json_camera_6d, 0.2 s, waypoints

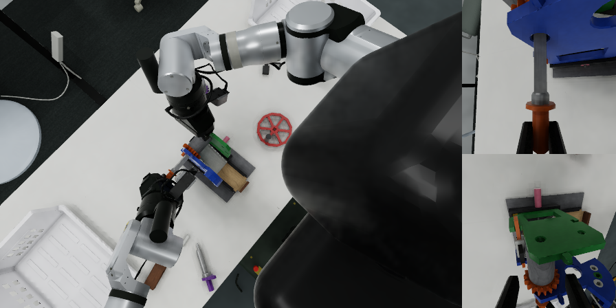R -94 -64 758, 9 47 88, 74 56 -37, 53. L -191 80 780, -9 -44 89, 66 64 38, 16. Camera 932, 0 -19 -98
{"right": {"position": [-0.094, -0.064, 0.758], "rotation": [0.666, -0.684, 0.298, 0.741, 0.559, -0.372], "gripper": 0.053}, "left": {"position": [-0.191, 0.080, 0.780], "rotation": [0.745, -0.623, -0.239, 0.661, 0.644, 0.385], "gripper": 0.016}}

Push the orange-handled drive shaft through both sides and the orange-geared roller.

{"right": {"position": [-0.088, -0.097, 0.730], "rotation": [0.673, -0.670, 0.314, 0.737, 0.568, -0.367], "gripper": 0.052}, "left": {"position": [-0.191, 0.080, 0.780], "rotation": [0.745, -0.619, -0.249, 0.662, 0.642, 0.386], "gripper": 0.000}}
